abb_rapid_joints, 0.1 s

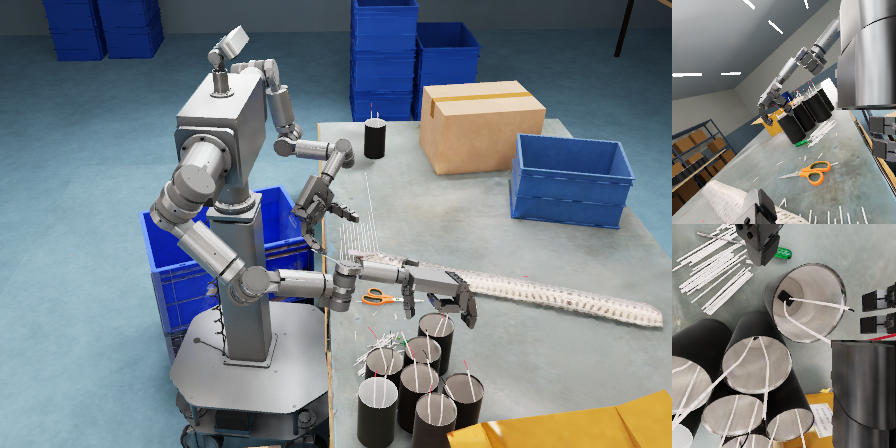R joints 141 -77 30 40 -52 -13 -96, 626 -363 172, -8 -28 -96, -86 50 -8, 120, tips -103 -16 160, -179 -144 144, -158 -168 145, -52 -80 42, -34 -101 42. L joints -100 -89 -82 80 -58 -105 22, 340 60 171, 84 -54 4, -54 -83 11, 136, tips -106 18 158, -181 165 134, -158 188 136, -47 83 41, -29 104 40. Camera 503 -1621 1325, -9 82 -56, 99 11 0
T_ROB_R: MoveAbsJ [140.7,-76.8,30.2,40.0,-52.2,-12.8,-95.9], vmax, fine, tool0;
T_ROB_R: g_MoveTo 119.8;
T_ROB_R: Set_thumb [-103.4,-16.3,160.1];
T_ROB_R: Set_index [-179.2,-144.0,144.4];
T_ROB_R: Set_middle [-158.3,-168.0,145.2];
T_ROB_R: Set_ring [-51.5,-80.1,41.7];
T_ROB_R: Set_little [-34.5,-101.2,42.4];
T_ROB_L: MoveAbsJ [-99.7,-89.1,-82.3,80.4,-58.3,-105.0,22.0], vmax, fine, tool0;
T_ROB_L: g_MoveTo 136.1;
T_ROB_L: Set_thumb [-105.8,18.5,158.5];
T_ROB_L: Set_index [-180.9,164.9,133.8];
T_ROB_L: Set_middle [-157.8,187.6,136.1];
T_ROB_L: Set_ring [-46.6,83.4,40.6];
T_ROB_L: Set_little [-28.7,103.8,40.0];

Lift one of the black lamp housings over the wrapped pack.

T_ROB_R: MoveAbsJ [139.8,-83.5,47.5,30.7,-75.3,-5.2,-88.9], vmax, fine, tool0;
T_ROB_R: g_MoveTo 98.0;
T_ROB_R: Set_thumb [-104.2,-22.1,158.3];
T_ROB_R: Set_index [-167.5,-133.9,148.7];
T_ROB_R: Set_middle [-146.6,-157.1,149.5];
T_ROB_R: Set_ring [-51.6,-80.2,41.7];
T_ROB_R: Set_little [-34.5,-101.2,42.1];
T_ROB_L: g_MoveTo 135.4;
T_ROB_L: Set_index [-180.4,164.5,134.2];
T_ROB_L: Set_ring [-46.6,83.5,40.3];
T_ROB_L: Set_little [-29.0,103.9,39.2];
